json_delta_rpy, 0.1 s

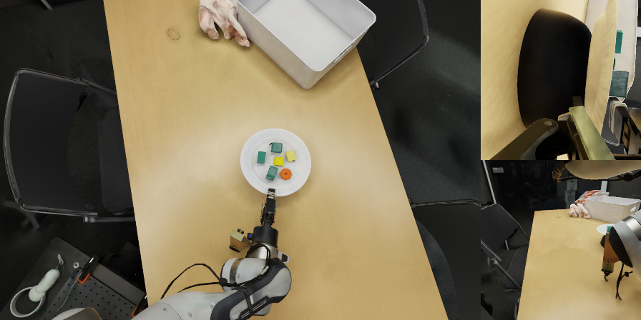R 714 -262 81, 89 38 -25, 23 10 97, 27. Camera 569 -243 1078, 18 12 -98, 54 -84 0

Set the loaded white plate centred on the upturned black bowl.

{"arm": {"position": {"x": -8.5, "y": -4.0, "z": 0.1}, "grip": 0.30}}
